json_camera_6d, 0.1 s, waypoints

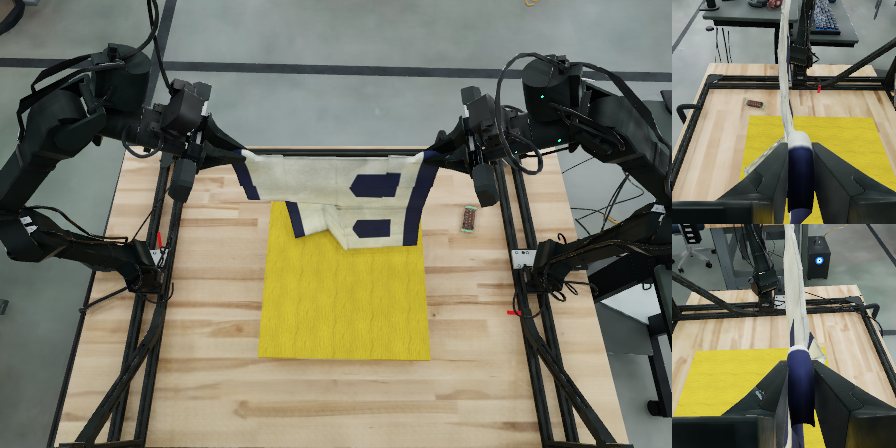R 150 -106 683, -90 18 41, 2 -90 44, 12. L -153 -110 683, 89 21 40, -2 90 -44, 12. Camera 1041, 0 -41 -91
{"right": {"position": [0.150, -0.106, 0.683], "rotation": [-0.442, -0.404, -0.801, 0.021, -0.897, 0.441], "gripper": 0.012}, "left": {"position": [-0.153, -0.110, 0.683], "rotation": [0.454, -0.387, -0.803, -0.015, 0.898, -0.441], "gripper": 0.012}}

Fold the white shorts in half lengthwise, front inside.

{"right": {"position": [0.153, -0.086, 0.689], "rotation": [-0.440, -0.404, -0.802, 0.039, -0.901, 0.432], "gripper": 0.000}, "left": {"position": [-0.151, -0.090, 0.689], "rotation": [0.452, -0.370, -0.812, -0.020, 0.905, -0.424], "gripper": 0.000}}
